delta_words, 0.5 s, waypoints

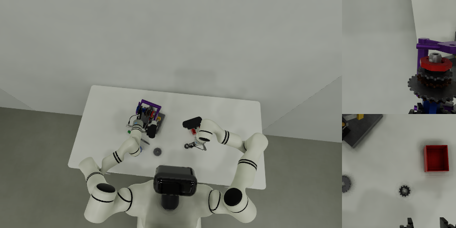R 150 1110 265, -1 100 7, 95 -1 32, 48. L -177 1102 482, 0 50 87, -20 85 -49, 24. Camera 1282, 1 92 38, 100 -1 0

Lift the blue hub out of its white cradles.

R right 0 open 1 L right 37 up 23 near 72 tipnear 8 ccw 7 tipright 15 close 24
